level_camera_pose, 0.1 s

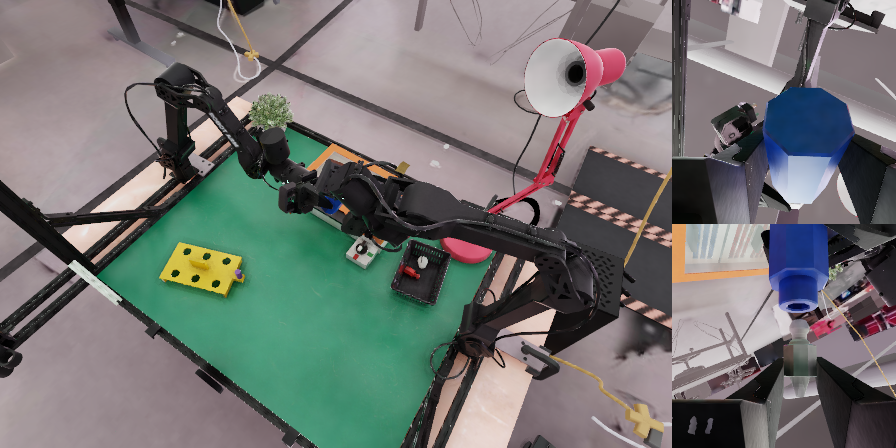R 42 575 499, -19 44 88, -90 -44 3, 19. L -1 667 506, 72 -14 -68, 68 31 66, 38. Camera 914, 0 83 55, 100 0 0
R511644375481544588410456503019 L500667376572486432568531566038

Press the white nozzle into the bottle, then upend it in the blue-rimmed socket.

R510645375481544588410456502000 L500667376572486432568531566000
